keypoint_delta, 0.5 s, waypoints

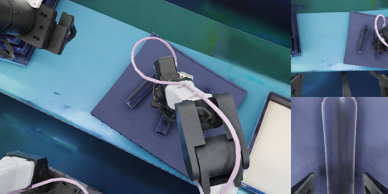R 82 904 289, 8 98 18, 91 0 -41, 56. L -179 484 315, 22 87 44, 89 0 -45, 90. Camera 959, 0 94 33, 100 0 0

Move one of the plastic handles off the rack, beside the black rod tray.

R501506495504501498496500501
